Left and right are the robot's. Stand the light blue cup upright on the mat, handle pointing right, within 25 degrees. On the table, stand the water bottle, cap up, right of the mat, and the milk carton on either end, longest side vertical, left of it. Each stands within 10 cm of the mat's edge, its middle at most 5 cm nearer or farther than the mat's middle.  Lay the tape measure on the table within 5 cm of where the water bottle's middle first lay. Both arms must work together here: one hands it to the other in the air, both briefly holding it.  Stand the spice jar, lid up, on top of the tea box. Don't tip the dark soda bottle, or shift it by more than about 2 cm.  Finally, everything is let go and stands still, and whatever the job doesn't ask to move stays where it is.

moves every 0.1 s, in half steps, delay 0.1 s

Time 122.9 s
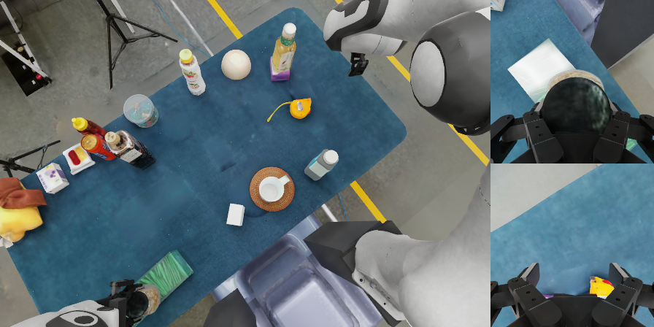C577 R581704376502600500512500401085e571562291 L427708198535594502504500400064e444543179

L491536506
L491538506
L491540506
L500500500
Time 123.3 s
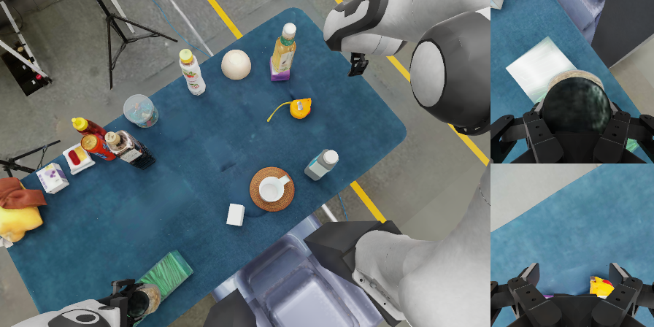C577 R581704376502600500512500401085e571562291 L427709198535594502504500400064e443544179

hold
hold
hold
L500500500500500500521
L500500500500500500521
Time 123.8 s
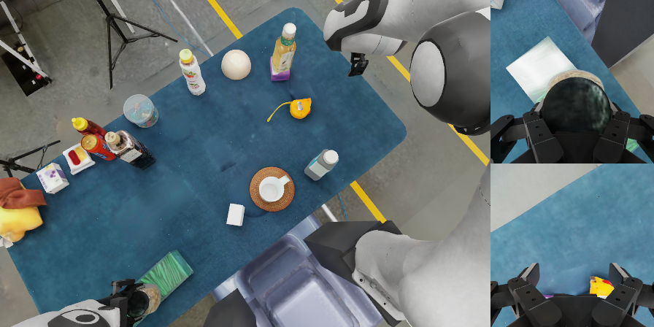C577 R581704376502600500512500401085e571562291 L427709198535594502504501400064e443544179

L500500500500500500521
L500500500500500500514
L503502500500500500506
hold
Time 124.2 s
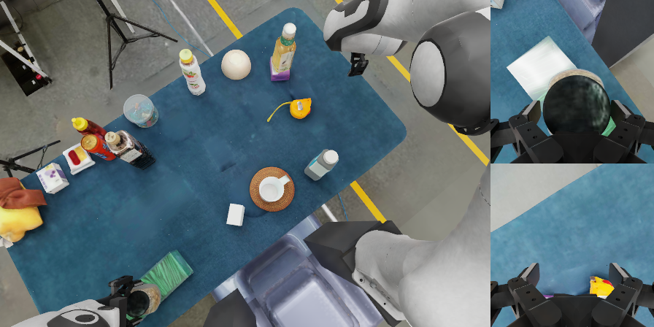C577 R581704376502600500512500401085e571562291 L427709198535594502504501400085e443544179

hold
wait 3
L494488498
L490474497
L481446496
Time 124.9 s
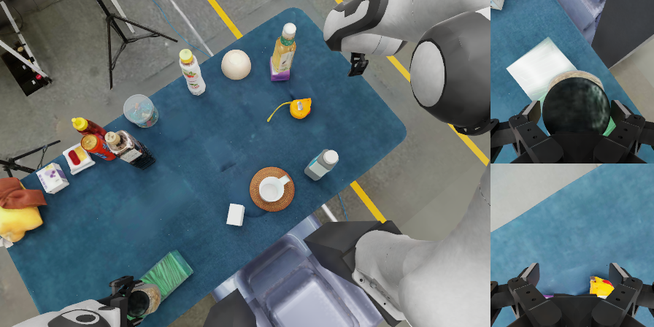C577 R581704376502600500512500401085e571562291 L427709198535594502504501400085e443544179

L476422492
L471392489
L469372488
L480370490
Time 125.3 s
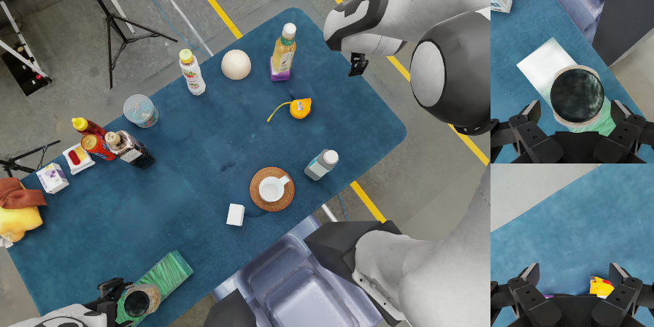C577 R581704376502600500512500401085e571562291 L423700198535594504503503400085e450539175

L490378490
L501404491
L508428489493498500500
L511458485493498500500
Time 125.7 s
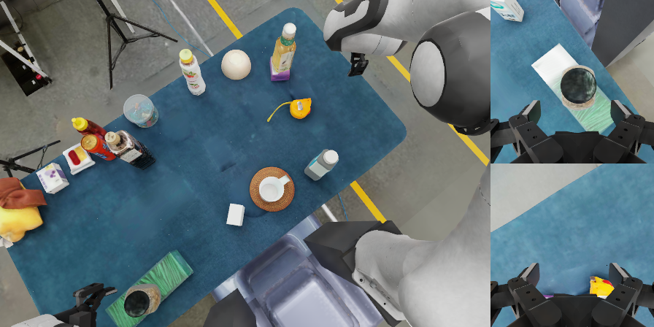C577 R581704376502600500512500401085e571562291 L419684199534594505503504400085e464532167

L511478485492498497500
L508490486492498497500
L507496488492500497500
L504498488492500497500
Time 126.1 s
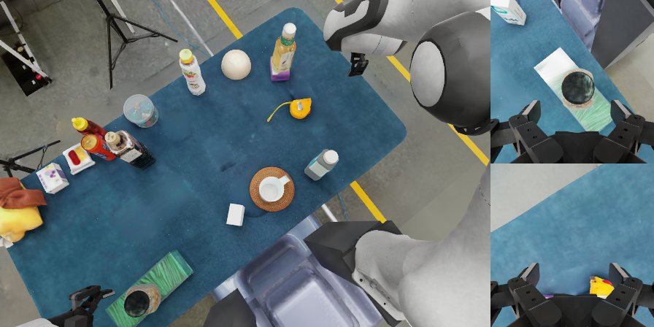C577 R581704376502600500512500401085e571562291 L420680199534594505503504400085e469531165

L503496490494500498500
L501496491
L500496497
hold
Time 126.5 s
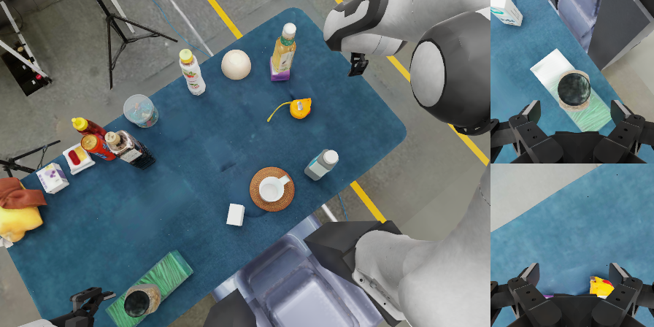C577 R581704376502600500512500401085e571562291 L421680197535594502503501400085e469531165

hold
hold
hold
hold
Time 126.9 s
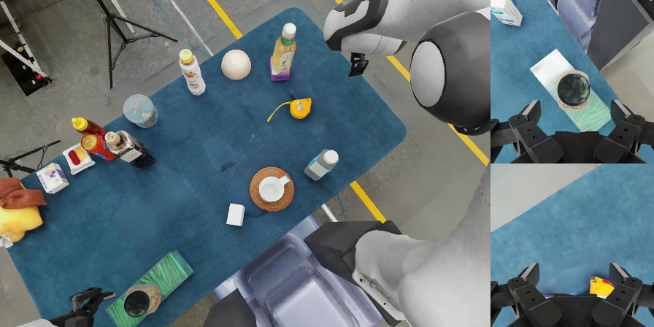C577 R581704376502600500512500401085e571562291 L421680197535594502503501400085e469531165

hold
hold
hold
hold
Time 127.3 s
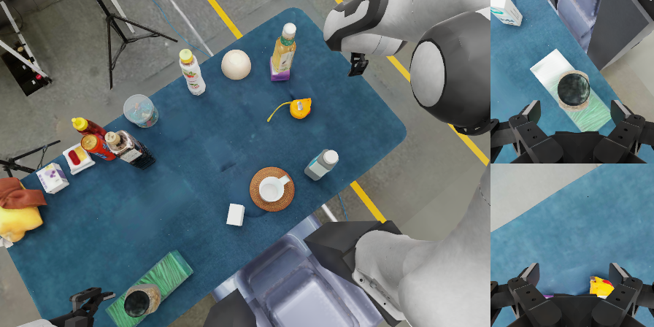C577 R581704376502600500512500401085e571562291 L421680197535594502503501400085e469531165

hold
hold
hold
hold
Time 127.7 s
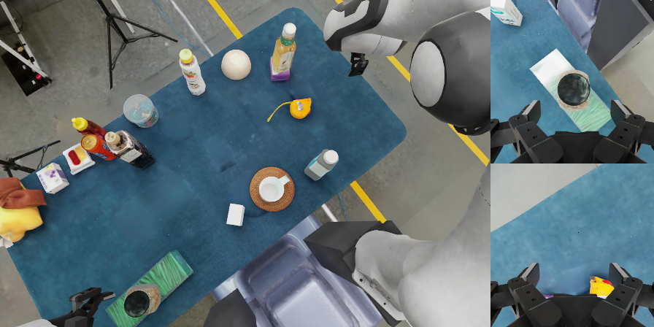C577 R581704376502600500512500401085e571562291 L421680197535594502503501400085e469531165

hold
hold
hold
hold
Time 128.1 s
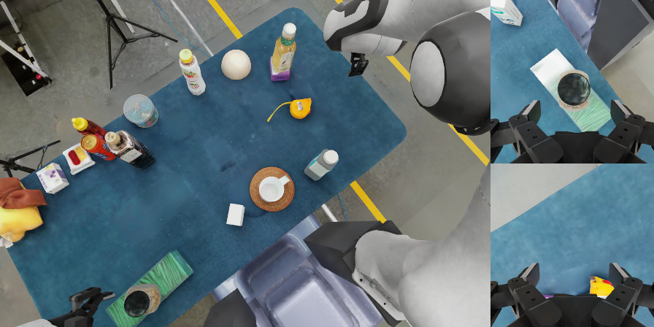C577 R581704376502600500512500401085e571562291 L421680197535594502503501400085e469531165

done
